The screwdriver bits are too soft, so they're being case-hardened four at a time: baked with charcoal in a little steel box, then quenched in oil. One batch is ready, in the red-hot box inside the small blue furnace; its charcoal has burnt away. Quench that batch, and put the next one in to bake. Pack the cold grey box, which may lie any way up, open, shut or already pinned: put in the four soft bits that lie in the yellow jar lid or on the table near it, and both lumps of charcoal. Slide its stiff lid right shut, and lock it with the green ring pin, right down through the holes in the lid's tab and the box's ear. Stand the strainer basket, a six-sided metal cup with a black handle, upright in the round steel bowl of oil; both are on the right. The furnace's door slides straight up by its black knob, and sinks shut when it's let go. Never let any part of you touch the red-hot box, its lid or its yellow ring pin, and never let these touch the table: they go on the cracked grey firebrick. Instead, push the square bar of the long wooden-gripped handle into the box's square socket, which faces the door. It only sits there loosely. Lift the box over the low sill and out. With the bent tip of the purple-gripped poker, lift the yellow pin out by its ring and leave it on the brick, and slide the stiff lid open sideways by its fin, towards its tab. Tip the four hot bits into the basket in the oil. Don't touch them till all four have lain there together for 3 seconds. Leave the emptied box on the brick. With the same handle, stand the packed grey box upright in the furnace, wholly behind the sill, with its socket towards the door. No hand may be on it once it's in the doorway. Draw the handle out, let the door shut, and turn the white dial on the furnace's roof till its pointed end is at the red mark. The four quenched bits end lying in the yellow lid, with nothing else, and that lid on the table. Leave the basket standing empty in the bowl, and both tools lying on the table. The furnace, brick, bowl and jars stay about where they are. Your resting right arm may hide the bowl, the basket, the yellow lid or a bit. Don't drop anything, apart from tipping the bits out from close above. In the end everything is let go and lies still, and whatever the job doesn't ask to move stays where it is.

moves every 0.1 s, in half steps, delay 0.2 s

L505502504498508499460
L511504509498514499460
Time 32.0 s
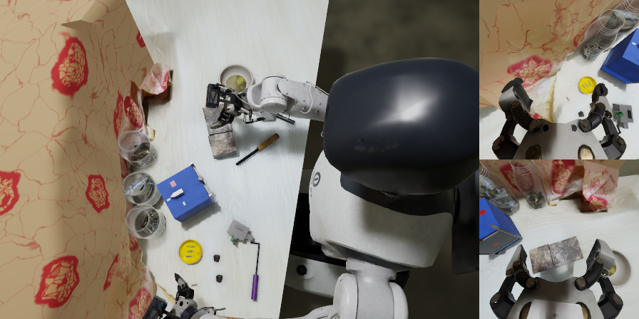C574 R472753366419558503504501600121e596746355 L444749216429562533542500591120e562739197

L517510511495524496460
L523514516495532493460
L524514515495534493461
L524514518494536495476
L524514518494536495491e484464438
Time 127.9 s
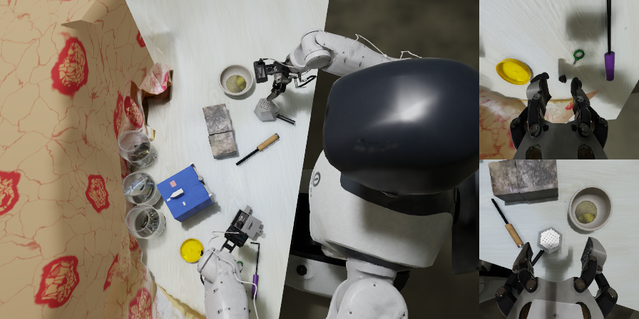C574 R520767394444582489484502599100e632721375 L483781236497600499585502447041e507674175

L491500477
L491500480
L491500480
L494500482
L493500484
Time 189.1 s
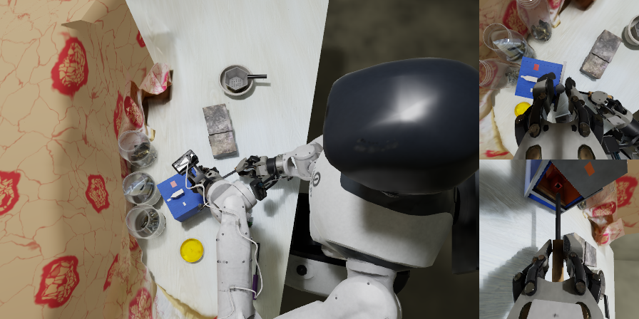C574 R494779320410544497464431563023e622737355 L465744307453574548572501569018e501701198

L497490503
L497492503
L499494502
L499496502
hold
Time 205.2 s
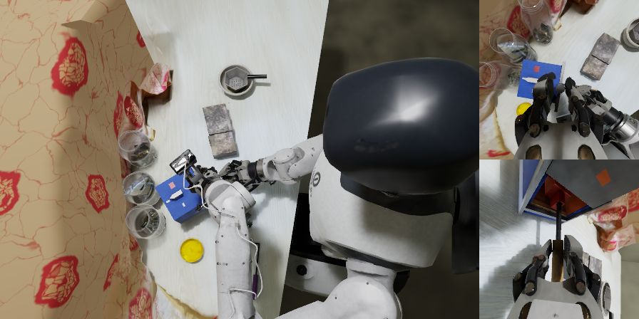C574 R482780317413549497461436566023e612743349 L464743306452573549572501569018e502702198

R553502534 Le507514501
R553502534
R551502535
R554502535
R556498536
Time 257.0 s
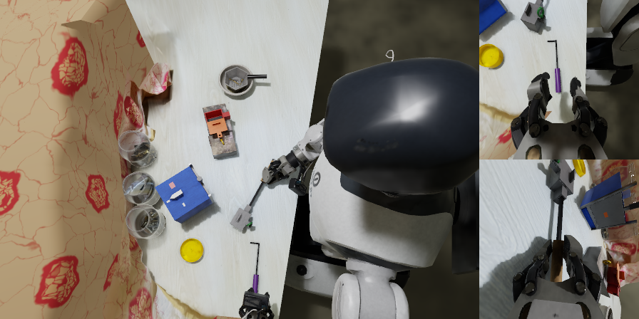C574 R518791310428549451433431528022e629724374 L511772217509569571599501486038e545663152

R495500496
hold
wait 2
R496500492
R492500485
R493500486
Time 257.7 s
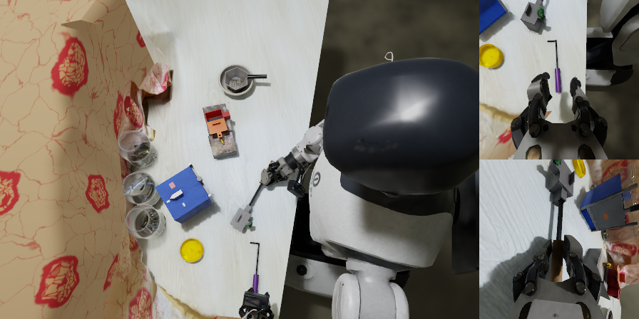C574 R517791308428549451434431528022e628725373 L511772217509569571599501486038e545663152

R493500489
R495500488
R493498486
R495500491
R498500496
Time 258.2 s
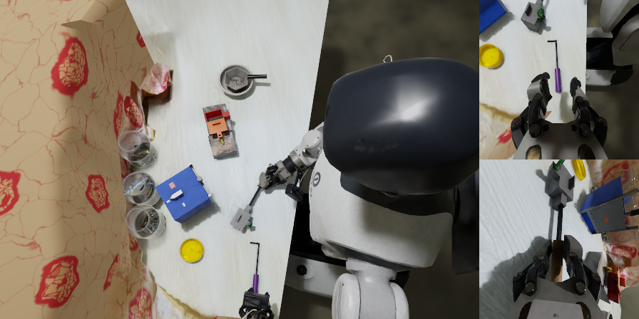C574 R516791305428549451434431528022e627727371 L511772217509569571599501486038e545663152

hold
R500496500495500503490
R500492500491500505490
R503492503491500505490
R504492501491500505490
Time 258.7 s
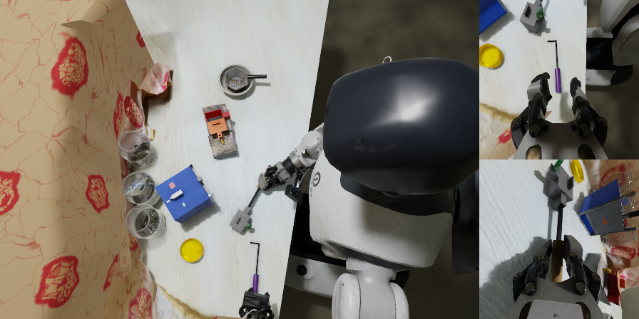C574 R515790304427546449435430530022e627728371 L511772217509569571599501486038e545663152

R503498500493500502490
R502500501
hold
hold
hold
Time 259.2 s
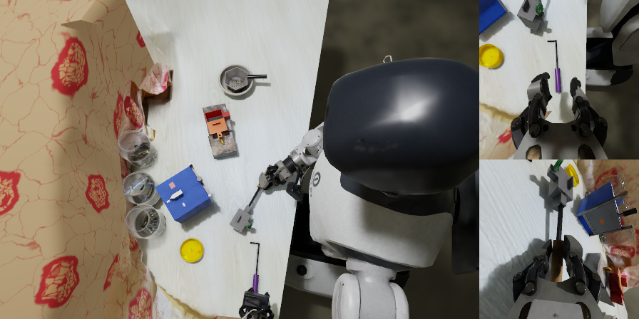C574 R515789304426542447437430533022e628727372 L511772217509569571599501486038e545663152

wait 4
R499492504497500500490 L489494522500492500512
R499486510496502499490 L479488545500486500512
R499484517494502498490 L473480561500484500507
R499484520494502498490 L471478567500482500500
R498482522494502498490 L471476569502482501500
R499490510 L483484543502490501500
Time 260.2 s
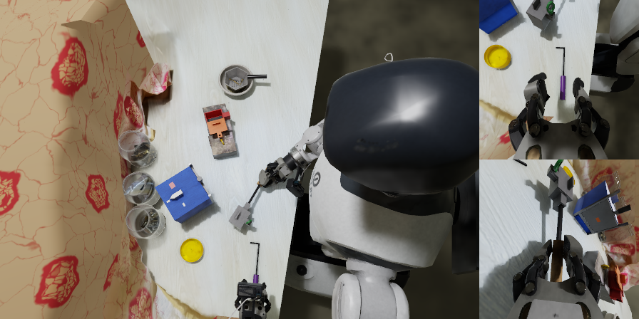C574 R515786308426540446437432537022e628725373 L506769227501570571600499500049e545664152

R499494520499508502490 L483486543502490501500
R499494533499514502490 L474484554499482502500
R498494540497516500490 L471476569502482501500
R499496526497510500490 L483482546502490501500
R495498527500510500490 L480482546502488501500
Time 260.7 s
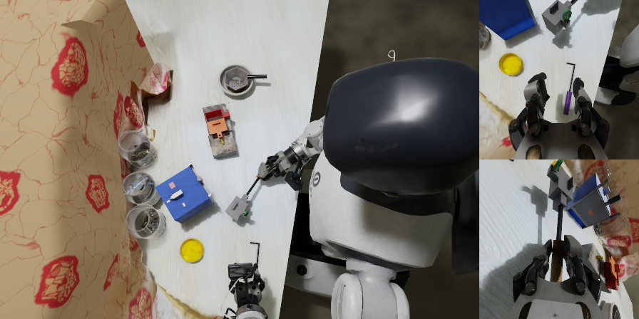C574 R514783315421538452440433545022e631723374 L500766239490571570599500515049e545668152

R491496536499514502490 L472482555500482500500
R487494544499518502490 L471474569502482501500
R494498526500512500490 L482482547502488501500
R486500523499512502490 L482482547502488501500
R479500529499514502490 L472482555500482500500
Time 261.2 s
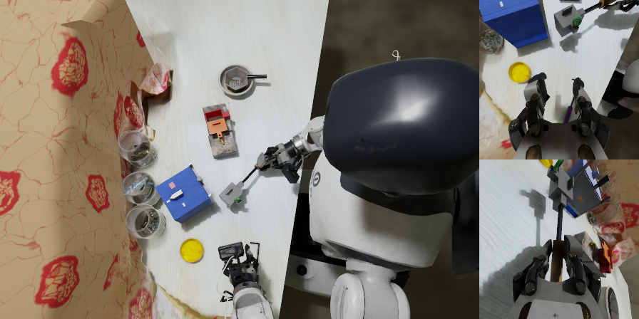C574 R512782323416537460446433551022e633721373 L495762251480571568596500528049e544678152

R475500536500516500490 L470472571502482501500
R481498523499512502490 L482480547502490501500
R483498517499510502490 L480478549504488501500
R481500520500510500490 L472482555500482500500
R478500523502512501490 L472474571502482501500
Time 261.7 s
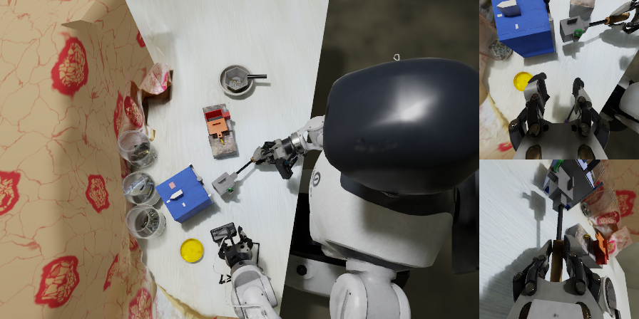C574 R508782329412536469453434558022e633723370 L489759263471572563591500542049e541693156

R484500516500508503490 L483480548502488501500e489566535
R490500509499504502490 L483482548503488500500e485562543
R488500511500504500490 L474482556501482498500
R487500513500506500490 L471476567502482501500
R491500508 L481484544502488501500
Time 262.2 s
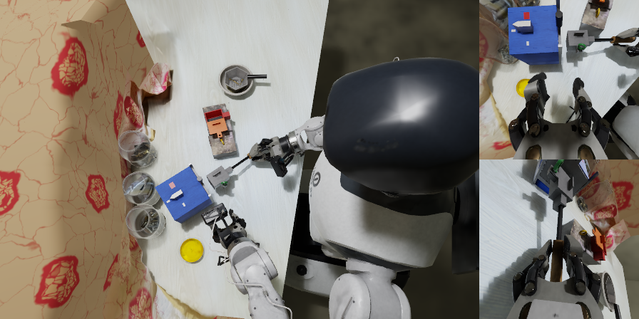C574 R505782333410535475457433561022e633725368 L483754276461572557583501556049e536710167

R495500503 L483486546501488498500
R496500502 L472486555498482499500
L471478569500482500500
L483486546500490500500
L481502539502494501500
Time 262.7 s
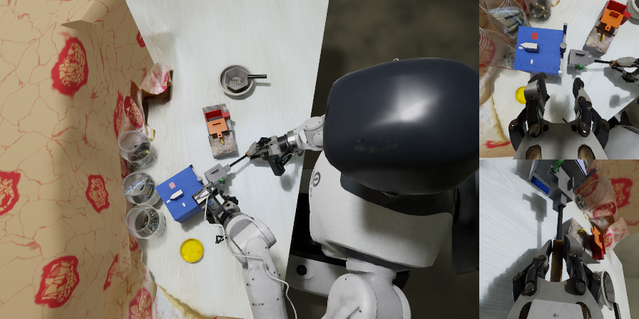C574 R504782334409535477458434562022e632725368 L477750288454573551575501567049e528720181

L473518535500492500500
L478518536498494499500
L481514529
L485514521e501514527
L487516513e506512518
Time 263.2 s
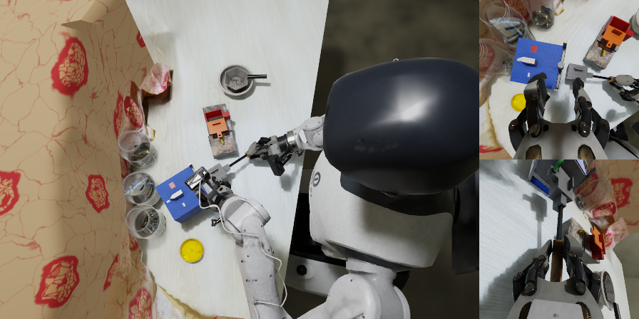C574 R504782334409535477458434562022e632725368 L472752297450573548570501571049e523725193

L491516508
L492514506
L494512508
L495512509
L494512508
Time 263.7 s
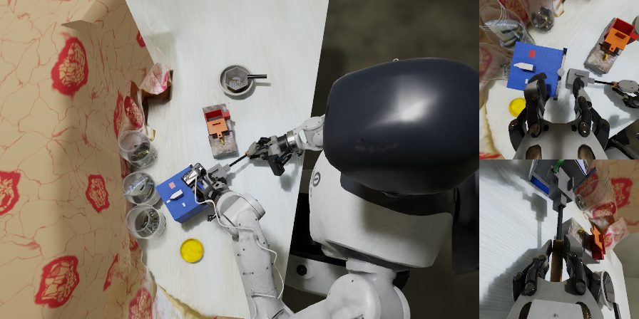C574 R504782334409535477458434562022e632725368 L469755301450573547570501572049e523727198

L495508506
L497504503
hold
hold
hold
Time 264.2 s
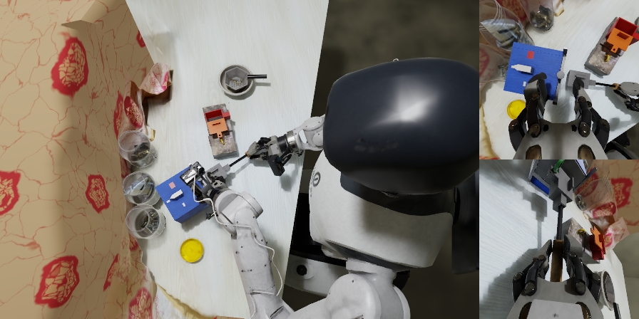C574 R504782334409535477458434562022e632725368 L468757302450573547570501572049e523727200

L491512511
L483524520
L481530520
L481530520
L488518511501498498460
L497506503501498498460
L500500500500498500464
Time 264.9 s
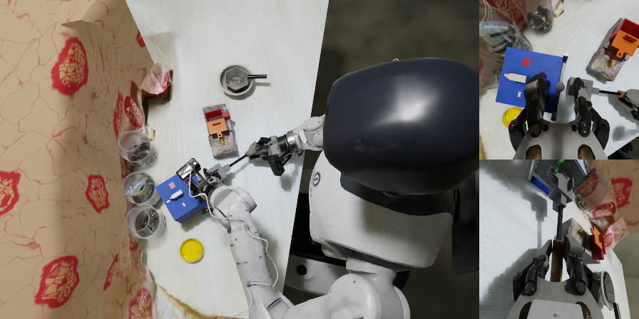C574 R504782334409535477458434562022e632725368 L464762306450573548570501572036e522728203

L501500498500500500483
L501500498500500500483
L501500498500500500483
L500476500
L500452500
L499430502
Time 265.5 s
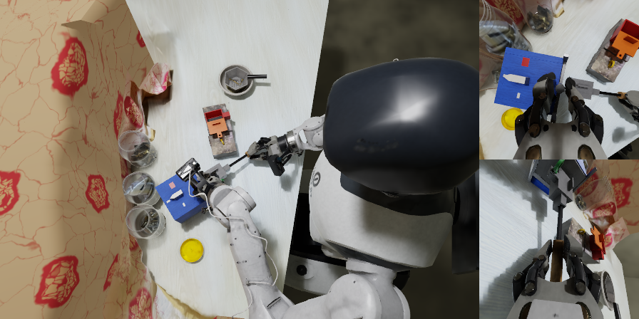C574 R504782334409535477458434562022e632725368 L464761306450573547570501572018e521728204

L499422502
L499424502
L499430502
L497458500
L497482500
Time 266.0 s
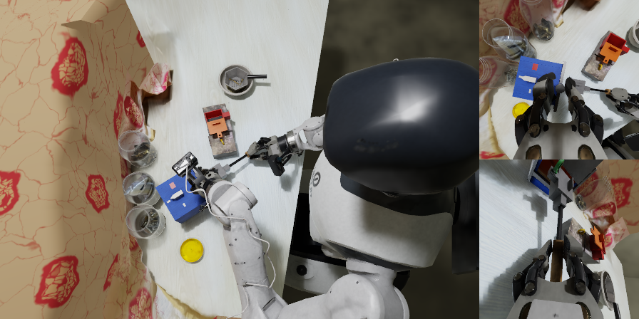C574 R504782334409535477458434562022e632725367 L464745306450573547570501572018e517724205

L499494502
L499496502
L497496500
L499496502
L499496502
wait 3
R495502496
R489506494499500502490
R493504496
hold
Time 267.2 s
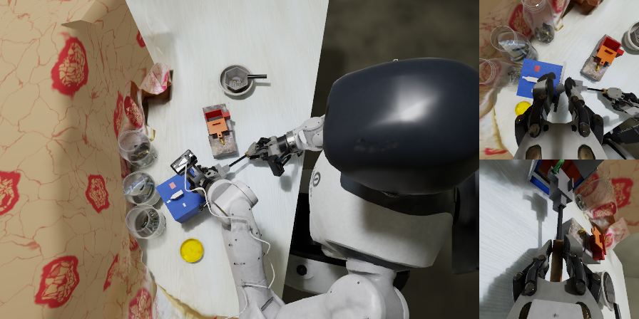C574 R503783334409535477458434562022e632726367 L464743306450573547570501572018e515723205

R494498495
R486498491
R474498484
R467498480
R459492474501500498490
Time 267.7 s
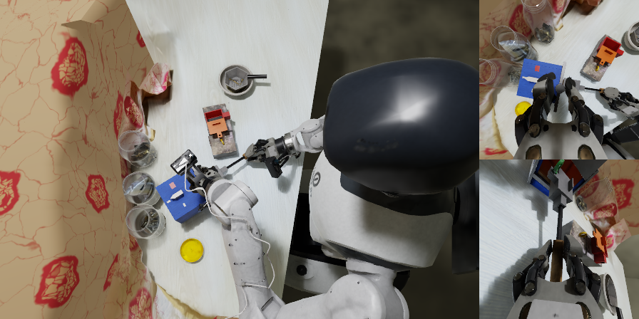C574 R500783332409535477458434562022e629729365 L464743306450573547570501572018e515723205

R455490473503500497490
R450484469503500497490
R449486468503500497490
R447484466
R447488469501500498490
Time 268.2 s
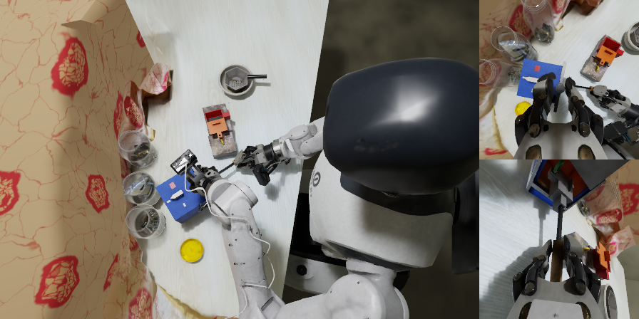C574 R489782325411539478456434560022e621736361 L464743306450573547570501572018e515723205

R452490470
R456490474501500498490
R467494480
R473494485
R479500488
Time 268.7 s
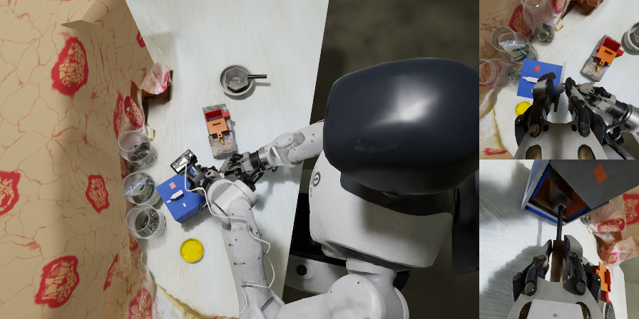C574 R479781318412542478454434560022e613742356 L464743306450573547570501572018e515723205

R483500489501500498490
R486500491
R488498493
R494506495503502500490
R497510497
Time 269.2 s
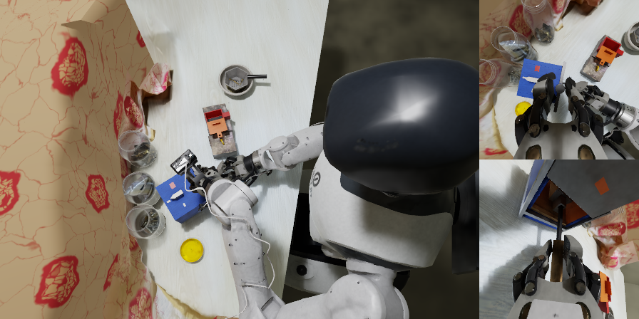C574 R475781316412542478454434559022e608744353 L464743306450573547570501572018e515723205

R500508497503500500490
R498502499504502501490
R500500497506502502490
R500500497507502501490
R500500497506502499490
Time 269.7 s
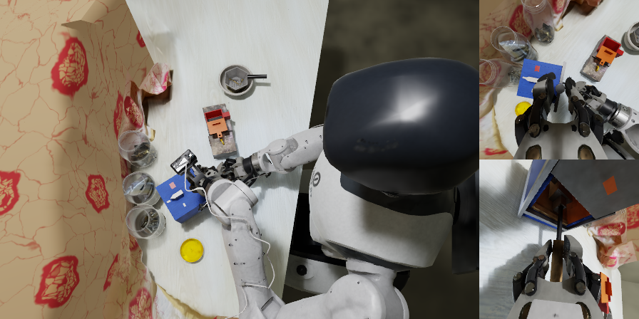C574 R474782315412543481455432557022e607744352 L464743306450573547570501572018e515723205

hold
hold
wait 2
R506502505
R512504510501500498490
R520506514
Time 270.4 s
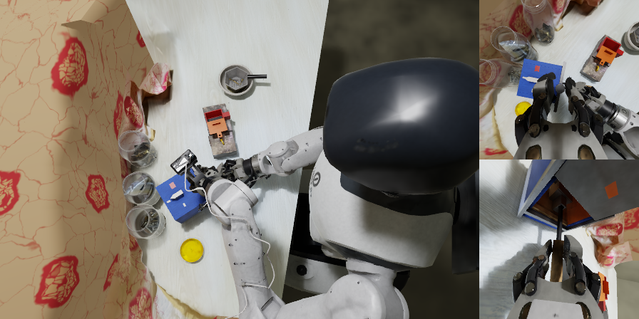C574 R474782315411543483455430556022e607744351 L464743306450573547570501572018e515723205

R520504514
R519504511
R511504506
R511504506
R512502507501500498490
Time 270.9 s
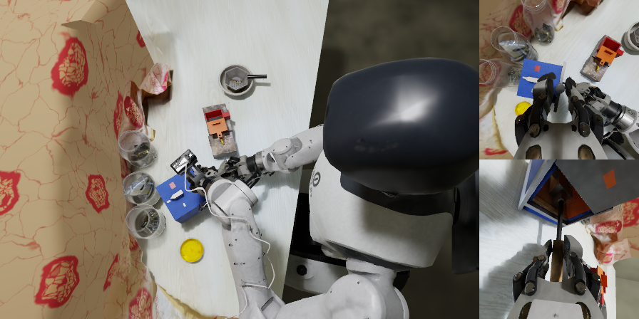C574 R478782317411544484455430555022e610743353 L464743306450573547570501572018e515723205

R516502508
R515500507
R511502506
R506502505
R503504503
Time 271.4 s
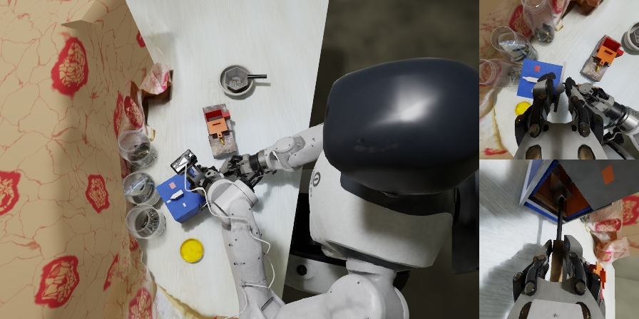C574 R480781319412544484455430555022e612742355 L464743306450573547570501572018e515723205

R504504501
R503504500
R503504500
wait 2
R520500514
R539498528
R554500535495500493490
R561502536489500491490
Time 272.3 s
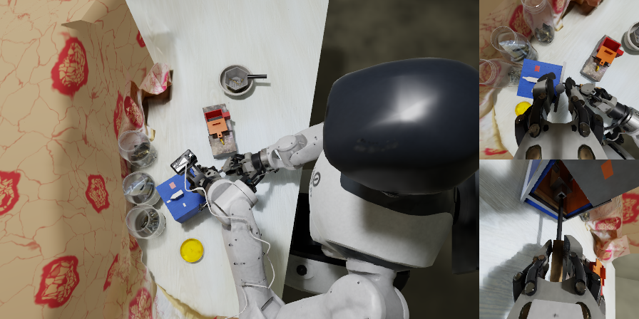C574 R483782321412544484455430555022e615741356 L464742306450573547570501572018e515723205

R542500527494500495490 Le489488494
R525506513486500488490 L500520500e495492491
R514504502474500484490 L498540499
R510502503473500483490 L500560497
R512504502471500481490 L503570497
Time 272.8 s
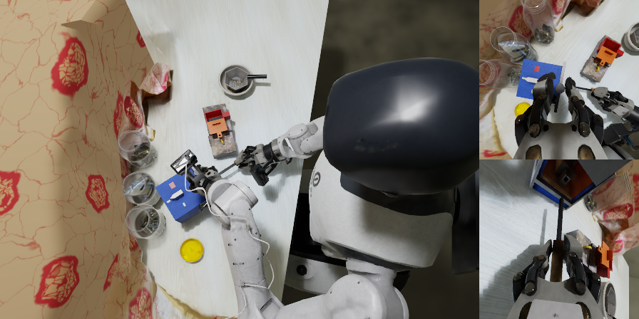C574 R494783326417550477448444564022e623735362 L464745307450572548570501572018e515723204

R510504503471500481490 L504568495
R510504503471500481490 L504564495
R509504505473500483490 L504552495
R509506505474502481490 L504542495
R507506504473502480490 L504526495
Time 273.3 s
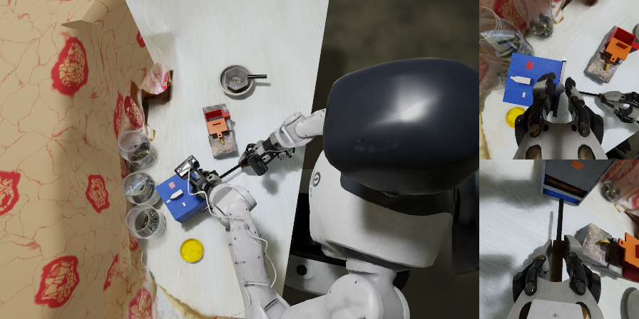C574 R498786325427556460439474575022e623734362 L463759307449572548570501572018e519726203

R506504502473500483490 L504516495
R502514504481500489490 L504510495
R499522504489502494490 L504510495
R500522503494502495490 L504510495
R499514502495500496490 L504510495
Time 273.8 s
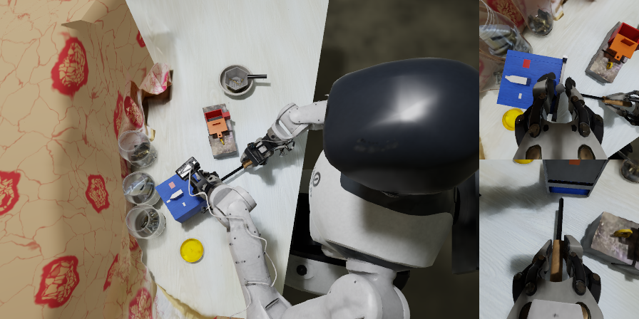C574 R500789325435557450437497578022e622735362 L463761307449572548570501572018e521727203

R497510500 L504508495
R496510499 L503506497
R497512497 L501504498
R497514500
R497512500
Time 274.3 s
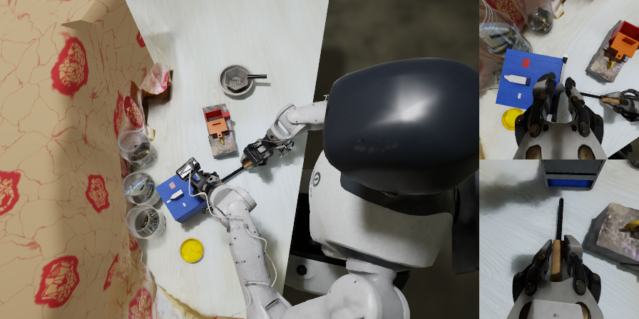C574 R501794325436557448438501578022e621736362 L464762307450572548570501572018e521727203

R497506500
hold
hold
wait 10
R500504500500500500523 L500500500500500500527
R500504500500500500523 L500500500500500500527
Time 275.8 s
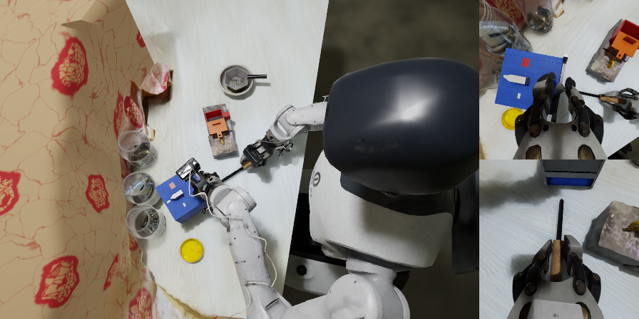C574 R500795325436556448438501578022e620737362 L464762306450572547570501572018e521727203

R501502498500500500518 L499498502500500500522
R500498500 L500498503500500500506
L500496503
hold
hold
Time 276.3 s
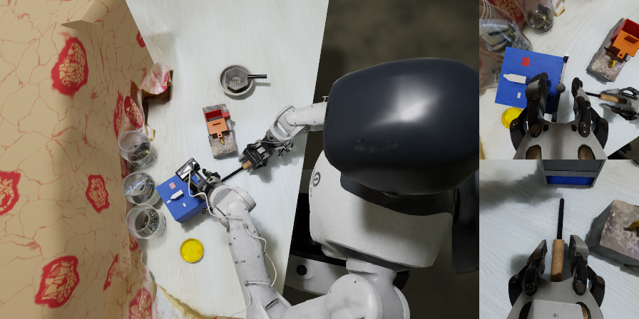C574 R500795325436556448438501578043e621736362 L464762306450573547569501572044e520726202

hold
R500474500 L508478494
R500450500 L516456484
R503422513497502500500 L514442477496510505489
R507406526497506497500 L510442475492518506489
R507414535497508497500 L498462480489520507493
R507428535496508499500 L491484490488520505500
R508436538497508497500 L488496493488520505500
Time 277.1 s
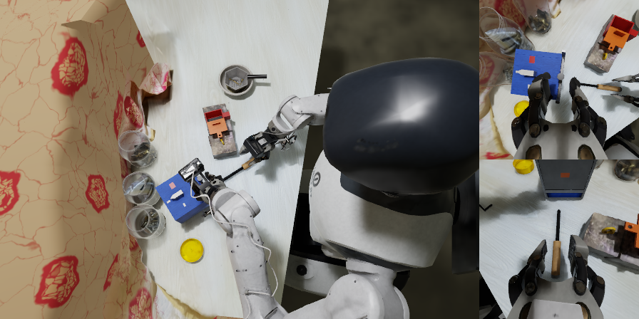C574 R501777330435557449441504581043e624734363 L467751302454574548577507564034e517722198

R505462522 L489498494492510504500
R507468529497506497500 L491502492492510504500
R513462544492510494500 L492504494488518505500
R509454557494512498500 L488504493488520505500
R513468563493514496500 L486502491488520505500
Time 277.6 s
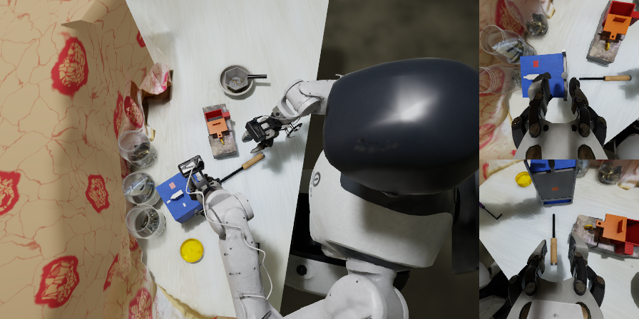C574 R503767337434557451446509584043e627730366 L465750301457577548584514552034e514718197

R516482568491514495500 L486502491486520504500
R517488574492516494500 L486502491485520506500
R518494575492516494500 L486502491486518507500
R517498574491516495500 L488502493488518505500
R517504574489516494500 L488502493488520505500
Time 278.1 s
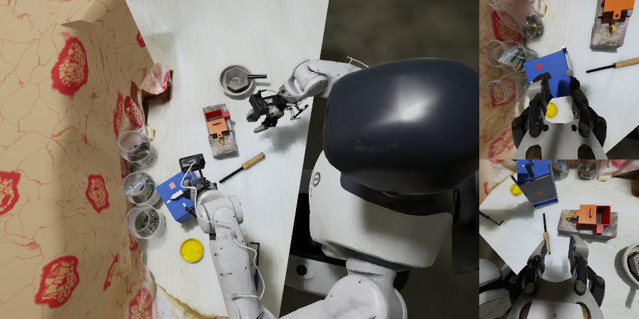C574 R507760356430556456459519589043e632726368 L462751300463581546592525531034e509714197

R513504544494510495500 L491502492492512504500
R513502544495510496500 L491502492492510504500
R514498558490514497500 L492504494489516504500
R517502574491516495500 L488502493486520504500
R511502546495508496500 L491502495493512502500e486478501
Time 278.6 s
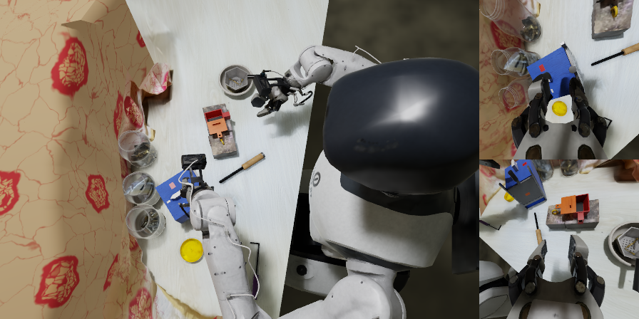C574 R511760369427555459469527591043e634723368 L460751299466583544594530516034e507710197

R510500545494510498500e497502500 L490500497493510502500
R514500558490514497500e499502502 L489504491488516505500
R515500572489516494500 L488502493486520507500
R507498545495508496500 L493500496492512504500
R508500546496510499500 L491500498493512502500
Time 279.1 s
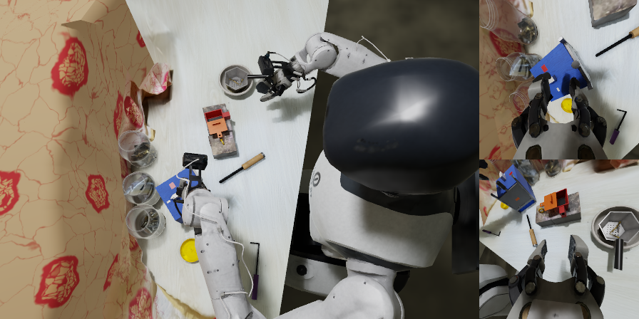C574 R515761386425555464483536592043e635722370 L458751298470586540594535496034e503705198

R513500560490514497500 L491502495489518504500
R517502574489516494500 L488502493488518505500
R510500545494510498500 L493500496493510502500
R508512540496510499500 L493500496493512502500
R511524553491512498500 L491502495489518504500
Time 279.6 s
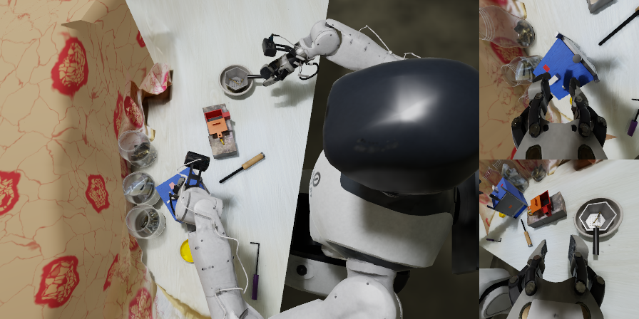C574 R518762399423556468493542590043e634720373 L456751297472589537591536482034e501702200

R513528566488514498500 L488502495488520505500
R511536561490514499500 L488502495486520507500
R508542553493512499500 L489502494488520505500e485470508
R504538542493510499500 L491500495489518504500e485466506
R501524530496506499500 L489500491492510504500
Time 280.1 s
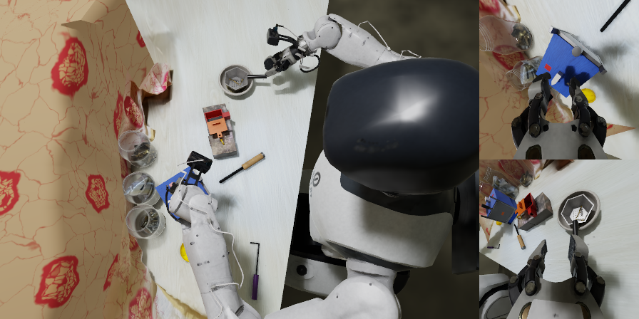C574 R522771413421555472504550587043e631721375 L454752297475591533584537461034e499699202

R494524511 L489500494492514504500
R487524503e483520496 L491502495489518504500
R487524500e484520494 L491502495489516504500e487464510
R489516501497502503500 L494502498492512504500e486458507
R493508499 L485500490486518507500
